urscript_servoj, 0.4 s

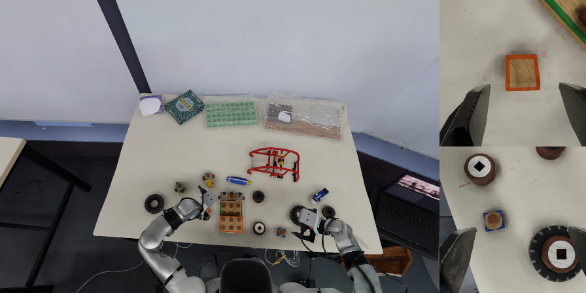R joints -32 -101 43 -5 57 5 55, 246 -225 111, 26 55 -79, 92 -39 3, 80. L joints -87 66 -84 -4 -90 61 -3, 288 142 45, 18 -20 -96, -72 -70 1, 59. Camera 71 60 1021, 48 2 -88, 4 -100 0
servoj([-0.5636, -1.7693, 0.7582, -0.0888, 0.9895, 0.0927, 0.9515]) # right
rq_move(2) # right
servoj([-1.5215, 1.1532, -1.4612, -0.0684, -1.5656, 1.0707, -0.0513]) # left
rq_move(69) # left

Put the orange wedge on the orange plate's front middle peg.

servoj([-0.5636, -1.7694, 0.7572, -0.0888, 0.9895, 0.0928, 0.9515]) # right
rq_move(0) # right
servoj([-1.4758, 1.1236, -1.4781, -0.0407, -1.5340, 1.0246, -0.0451]) # left
rq_move(72) # left
